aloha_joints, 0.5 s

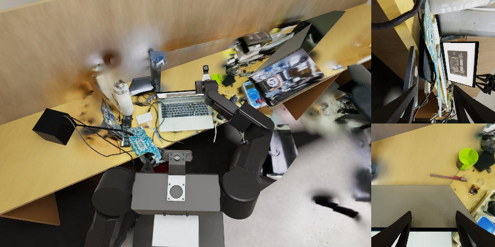R joints -66 24 70 -84 -61 -47 62, 609 -121 212, 60 8 -80, 11 -99 -1, 59. L joints -35 -17 -22 105 83 -13 30, 231 171 28, 100 1 -10, 10 -19 98, 48. Camera -149 -18 1205, 47 -1 -88, 2 -100 2
[-0.613, -0.305, -0.387, 1.841, 1.451, -0.222, 0.528, 0.48, -1.152, 0.421, 1.216, -1.468, -1.059, -0.827, 1.090, 0.59]

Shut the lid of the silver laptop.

[-0.544, -0.237, -0.457, 2.052, 1.027, 0.331, 0.464, 0.50, -0.963, 0.501, 1.274, -1.655, -1.023, -0.930, 1.059, 0.60]
